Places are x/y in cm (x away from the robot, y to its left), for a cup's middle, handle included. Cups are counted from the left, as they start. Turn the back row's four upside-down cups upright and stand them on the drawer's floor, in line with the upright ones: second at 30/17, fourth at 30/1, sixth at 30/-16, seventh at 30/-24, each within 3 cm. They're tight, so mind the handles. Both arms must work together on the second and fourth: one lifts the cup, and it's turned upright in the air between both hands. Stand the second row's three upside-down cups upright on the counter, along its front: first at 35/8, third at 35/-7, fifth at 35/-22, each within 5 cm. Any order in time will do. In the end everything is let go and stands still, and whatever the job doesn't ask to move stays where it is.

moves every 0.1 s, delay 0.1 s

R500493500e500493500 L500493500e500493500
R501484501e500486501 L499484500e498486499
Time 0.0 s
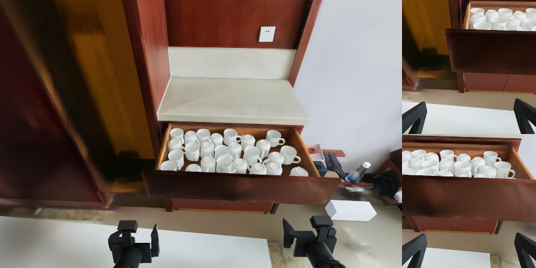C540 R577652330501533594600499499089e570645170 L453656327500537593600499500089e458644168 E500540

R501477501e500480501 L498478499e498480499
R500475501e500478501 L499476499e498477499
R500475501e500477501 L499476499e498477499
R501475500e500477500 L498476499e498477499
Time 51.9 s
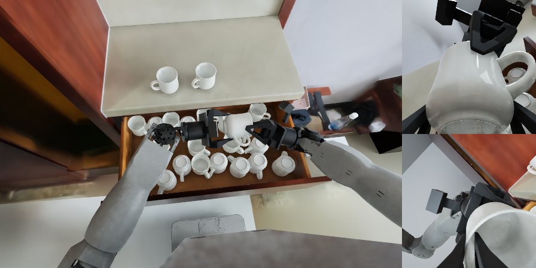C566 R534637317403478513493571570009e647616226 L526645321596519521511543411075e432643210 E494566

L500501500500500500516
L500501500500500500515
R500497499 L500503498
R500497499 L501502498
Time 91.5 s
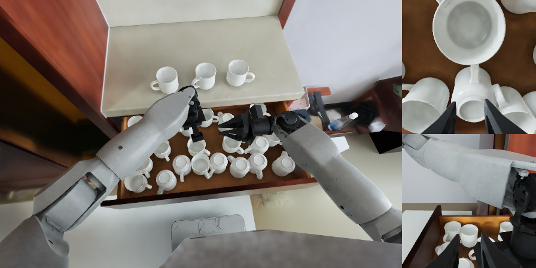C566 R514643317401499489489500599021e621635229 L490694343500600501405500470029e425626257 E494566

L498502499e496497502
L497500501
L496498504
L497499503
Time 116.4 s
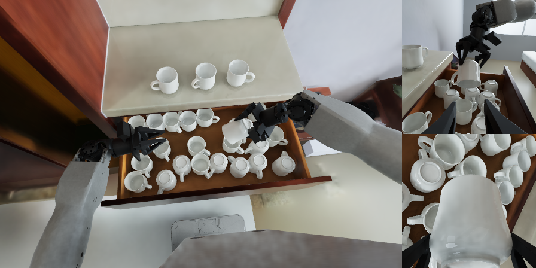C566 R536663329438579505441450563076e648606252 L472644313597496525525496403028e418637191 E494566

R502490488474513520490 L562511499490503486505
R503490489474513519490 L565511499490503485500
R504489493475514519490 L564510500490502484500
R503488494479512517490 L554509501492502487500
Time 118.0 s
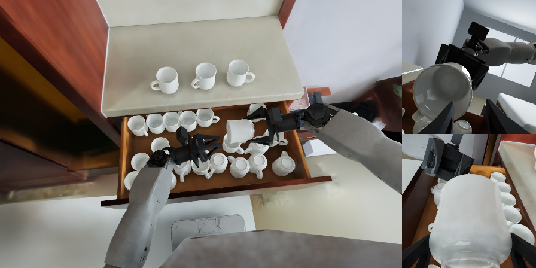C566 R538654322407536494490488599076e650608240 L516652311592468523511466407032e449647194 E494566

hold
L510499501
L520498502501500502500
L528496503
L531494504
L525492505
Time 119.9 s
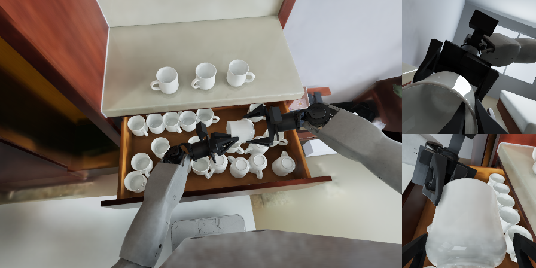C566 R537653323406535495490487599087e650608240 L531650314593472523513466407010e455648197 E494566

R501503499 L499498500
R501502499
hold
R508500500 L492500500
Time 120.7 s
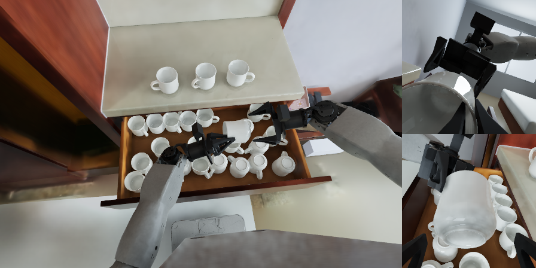C566 R544651324406534494489487599088e653605239 L527651314594477523515469406010e452647196 E494566

R531495502499508505500 L497511506506498518491
R532496496497510508500 L503510507507499520491
R521498494497507507500 L505507504505500513491
R518497495497511509500 L507513508507499521491
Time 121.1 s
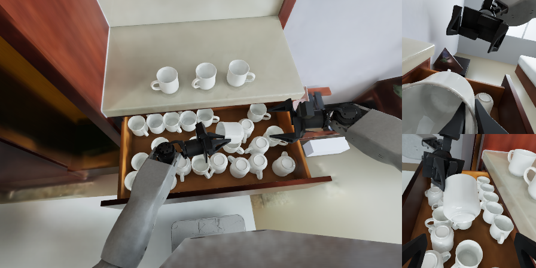C566 R557647326403525505502488599088e660597234 L526657315597503524525483405010e444646198 E494566

R513497497498509507500 L501508508505498514491
R513493496497512511500e506494479 L504514511507498522491
R510496495497510509500e504496482 L502507507505499513491
R510496495496513511500 L506512511508498521491
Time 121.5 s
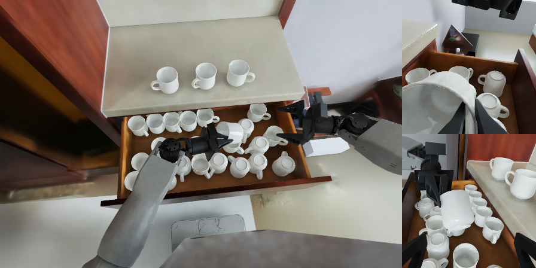C566 R563644327403515518517491598088e663593228 L528663317593525527529496404010e440645201 E494566

R510497492496513512500 L508516514510497527491
R508498493497510510500 L510523517512497535491
R506500494498507506500 L508520519512497534491
R503500498499504503500 L507520524513496534491
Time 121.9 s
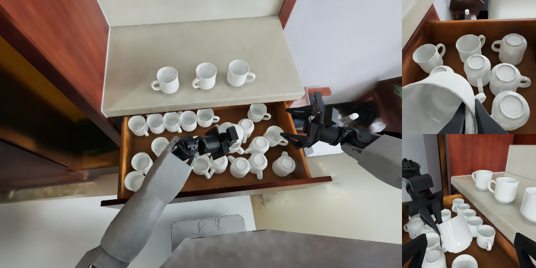C566 R567642325406502533533499594088e665591222 L532672320576556533528518406010e437645208 E494566

R501498499 L509520525512496534491
L508519527511496531491
L507517529511497528491
L503513527509498520491
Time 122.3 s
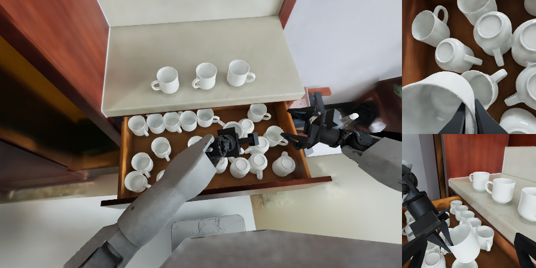C566 R567642325406501535535500594088e665591221 L536683326543579544516541410010e440644221 E494566

L499511525507497514491e519501517
L497505517504498507491e514502505
L499501508502498503491
hold
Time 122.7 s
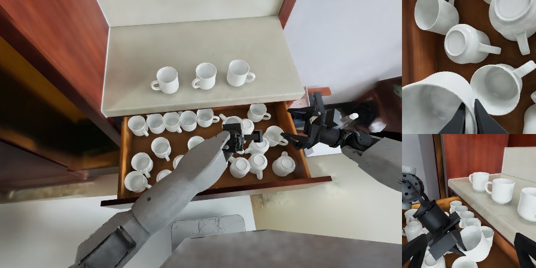C566 R567642325407501536536500593088e665591221 L536686333529581550511550414010e444644228 E494566

L498499504
L498499504
L498499505
L498499504
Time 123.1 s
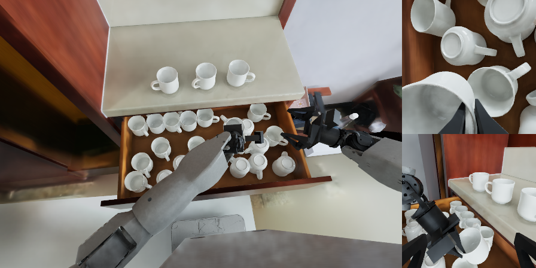C566 R567642325407501536536500593088e665591221 L537687332529582549510549413010e445644228 E494566

L499500502
L499500502
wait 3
L500505510500497499491
L501510519499495497491
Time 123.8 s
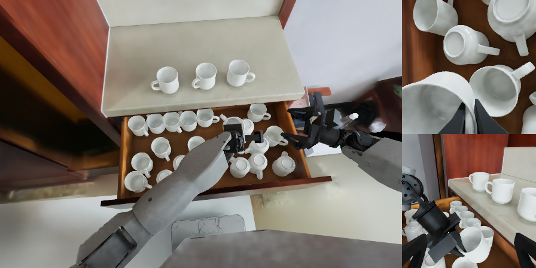C566 R567642325407501536536500593088e665591221 L537687333528581551511550414010e446644228 E494566

L504514523498493497491
L508518520497494497491e534504500
L510517519497495497491e536503501
L511517517497495497491
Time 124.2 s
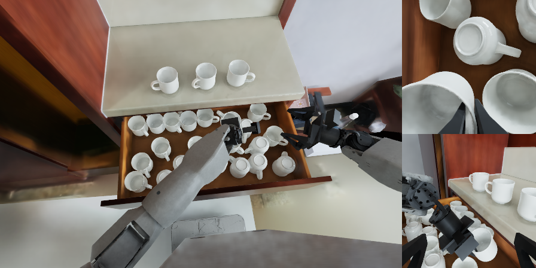C566 R567642325407501536536500593088e665591221 L536692343526581552521548415010e454645230 E494566

L511520513496497498491
L508519515496497498491
L504517520497497499491
L504517521498497499491
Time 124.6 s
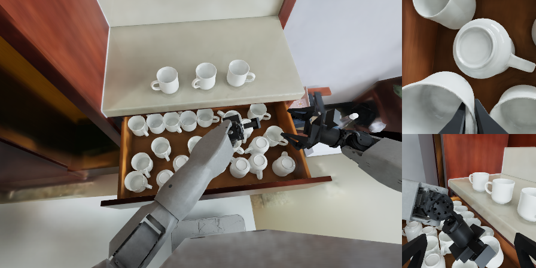C566 R567642325407501536536500593088e665591221 L538700349524583549527543414010e464644232 E494566

L505517516498498499491e521496511
L505517512498498500491
L504516508499498501491
L502514507499498501491
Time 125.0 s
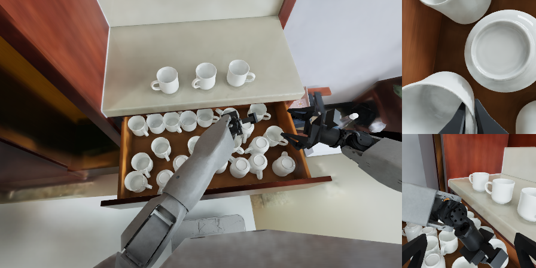C566 R567642325407501536536500593088e665591221 L538707355522585549531541414010e471643237 E494566

L501510506
L500508506500498500491
L501504504500499500514
L503502500500500500505
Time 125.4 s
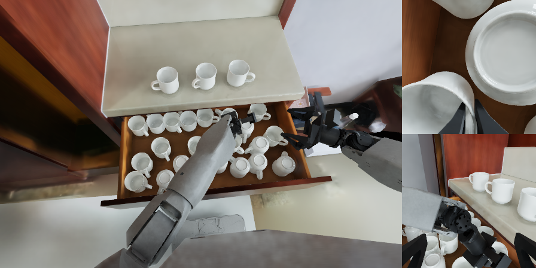C566 R567642325407501536536500593089e665591221 L537711358519585549532542415010e474642239 E494566

L503500499
L502502497
L502504495
L502504495
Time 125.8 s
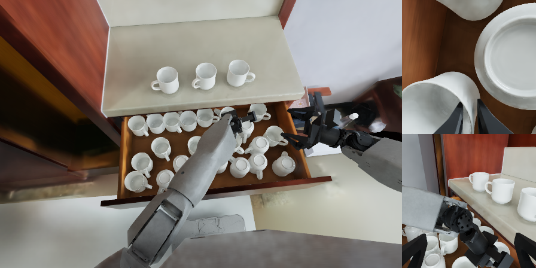C566 R567642325407501536536500593089e665591221 L538710359518584551533543416015e475642239 E494566

L501504496
L498502501501501501507
L495500505503502502507
L495497508504502502507
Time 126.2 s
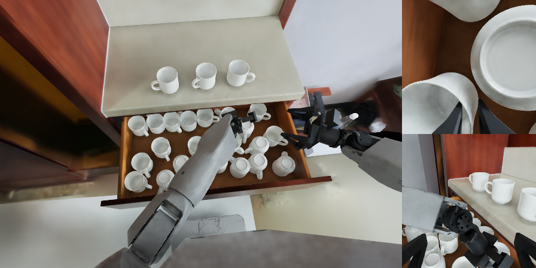C566 R567642325407501536536500593089e665591221 L538710359519584551532543416018e474642239 E494566

L494495511505502502500
L492495512505502503500e489499508
L494495510504502503500e489498508
L495497507
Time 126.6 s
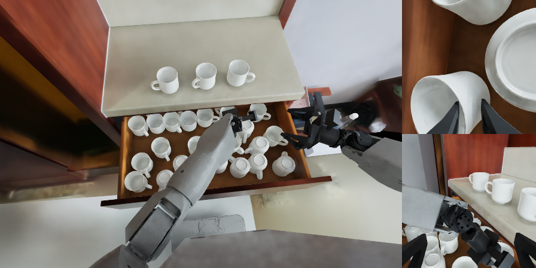C566 R567642325407501536536500593089e665591221 L538707362518581555527550418023e473641241 E494566

L495499505
L498492498
L499485493499499499500
L501475488
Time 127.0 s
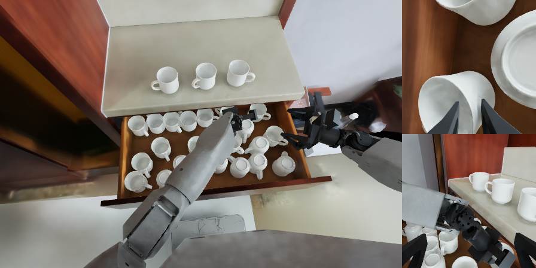C566 R567642325407501536536500593089e665591221 L538705363518581556527550418023e471641241 E494566

L502472484
R497505501502496496500 L501468477
R494509501504493492500 L499466473501499499500
R491511505508487485500 L481462469503498494500e478511460
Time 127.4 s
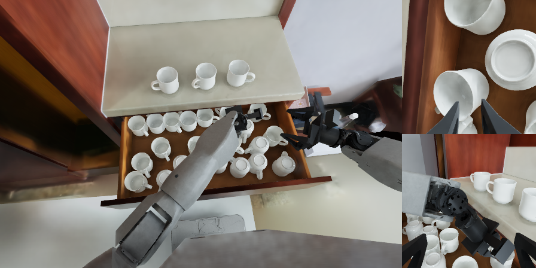C566 R567642324406501535535499594089e665591221 L539694357519581555527549418023e467643238 E494566

R489512508510485481500 L466461464504497489500e473513445
R488512511513482478500 L446466462504496485500e466512431
R487510513514481477500 L435472459504496483500e461508426
R488510513514481478500 L427475462505496481500e461503424
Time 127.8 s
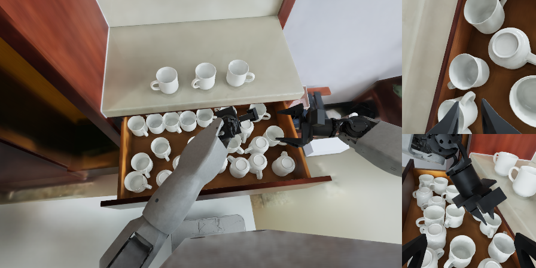C566 R562649325404525513508479597089e663594229 L529677346528574561537550422023e457646221 E494566

R492506511510487485500 L447485472504497487500e473500445
R491507512510486484500 L445484473504497486500e474497445
R495507507506491489500 L465491480502498491500
R493510510509487485500 L458492481503497490500
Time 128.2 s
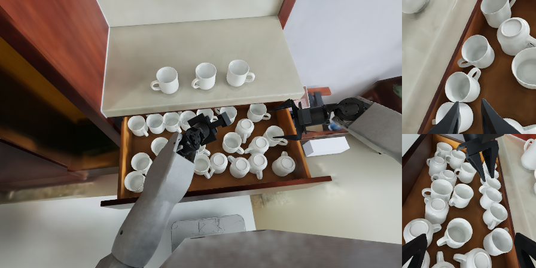C566 R560652327410544500484467593089e660597236 L511670338539565565549545426023e449647203 E494566

R492512512513483481500 L449486479504497485500
R491514516516479476500 L431481476505496482500
R488509519516479478500 L427488472504496484500
R489509520515479478500 L432490473504496483500
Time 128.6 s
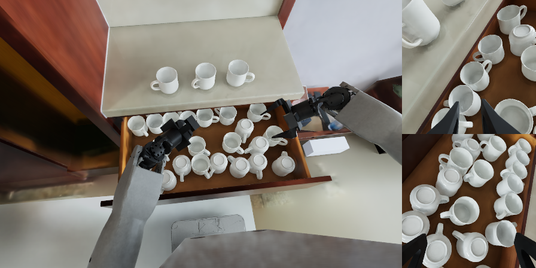C566 R559660329427568489454463581089e655601245 L491662332547552571561539431023e442645188 E494566

R490511520515479477500 L437489474504497483500
R489512521515479477500 L437488475504497483500e485486468
R490512521514478478500 L435488476504497483500e485487472
R490516523514478478500 L431489478503496484500
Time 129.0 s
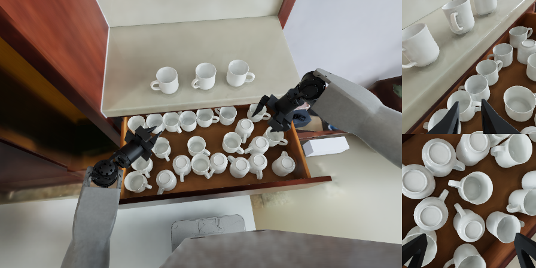C566 R556667335462592488418473551089e645606258 L461654322555531577574526437023e436639172 E494566

R491520525514479477500e467516526 L430489479503495484500
R489532525513482480500e465519521 L434487479504496483500
R487542524511483483500 L435487480505496483500
R491544515505490490500 L442490483504496486500
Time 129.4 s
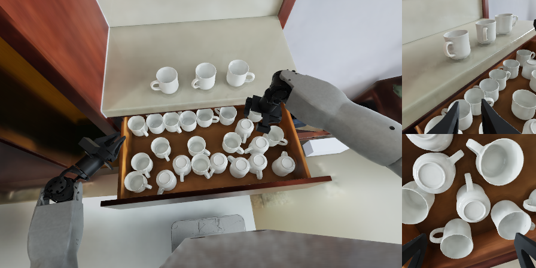C566 R555675344491600499403491524089e635611266 L436648315557514581580513442023e433636166 E494566

R494537511502496496500 L450491486503497488500
R497525508 L466494490502498491500
R503519506 L476497494501498494500
R500515502 L488499497
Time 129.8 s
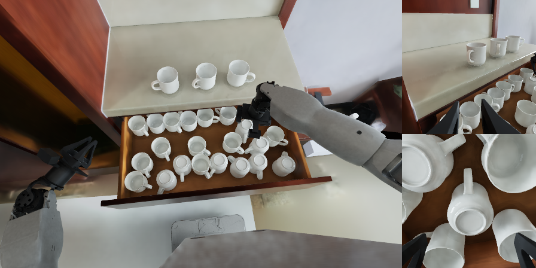C566 R552691348500600503401499515089e626616269 L415644309554500584584500446023e431635165 E494566

R499512501 L496500499
R498509499 L498501500
R498505499 L498501500
hold
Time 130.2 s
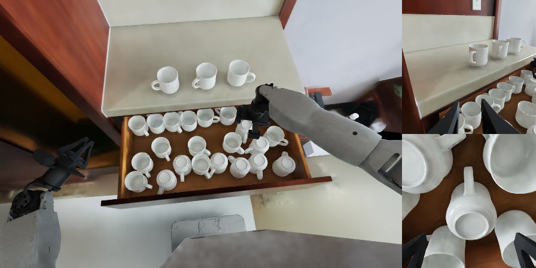C566 R553694348500600503401499515089e625617269 L414643309554499584584499446023e431635165 E494566

hold
hold
hold
hold
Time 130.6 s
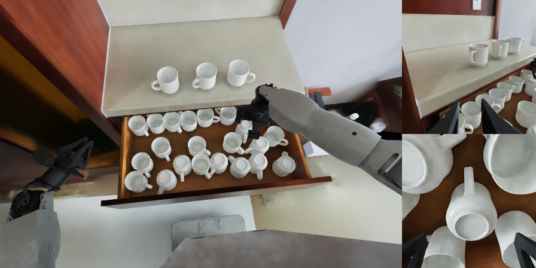C566 R553695348500600503401499515089e624617269 L414643309554499584584499446023e431635165 E494566

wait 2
R502508502499501499500
R502515504
R501520505
R499519504
R499519504
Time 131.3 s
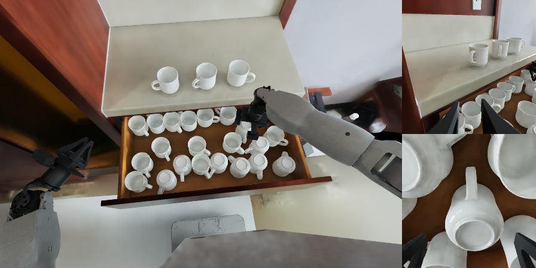C566 R553701350501600502401501516089e622618269 L414643309554499584584499446023e431635165 E494566

R499519503
R499518503
R499516503e495500506
R499513503e496498506
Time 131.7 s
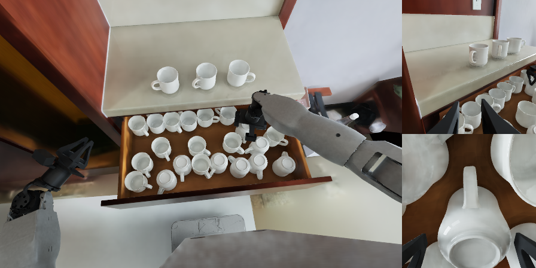C566 R553708350501600502401501516089e619620270 L414643309554499584584499446023e431635165 E494566

R500509505
R500503506501501500460
R499500503501501500460
R500499502501501500460
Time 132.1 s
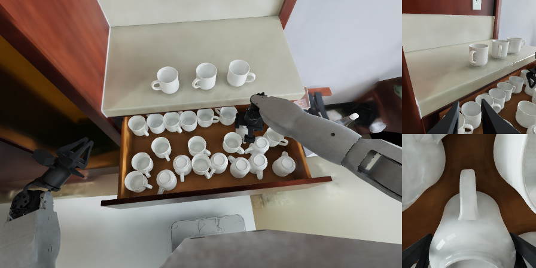C566 R553712351501600502401501515074e618620271 L414643309554499584584499446023e431635165 E494566

R500499501500501500460
R501500501500501500460
R500500501500501500460
R502491501503501500490
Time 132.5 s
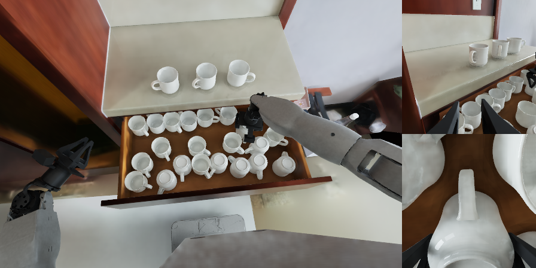C566 R553712351501600502401501515073e618620271 L414643309554499584584499446023e431635165 E494566

R504482501505501500490
R504470496509500501490
R507464493513500501490
R507460487515500501490
